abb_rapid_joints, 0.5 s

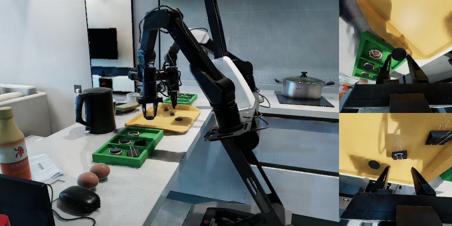R joints 39 134 -97 43 -6 26, 310 -69 58, -11 1 -99, 22 -97 -4, 53. L joints -20 113 -62 23 8 27, 313 227 80, 0 0 -100, -72 -69 0, 37. Camera -152 1132 389, 37 -89 -28, -92 -38 0
T_ROB_R: MoveAbsJ [39.5,134.5,-97.1,42.6,-6.4,25.6], vmax, fine, tool0;
T_ROB_R: g_MoveTo 53.0;
T_ROB_L: MoveAbsJ [-19.7,113.0,-62.5,23.2,7.6,26.7], vmax, fine, tool0;
T_ROB_L: g_MoveTo 36.9;

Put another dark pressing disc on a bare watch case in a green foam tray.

T_ROB_R: MoveAbsJ [47.1,141.7,-110.1,51.2,-6.7,44.0], vmax, fine, tool0;
T_ROB_R: g_MoveTo 51.8;
T_ROB_L: MoveAbsJ [-8.7,113.3,-66.5,25.8,4.6,39.8], vmax, fine, tool0;
T_ROB_L: g_MoveTo 26.6;
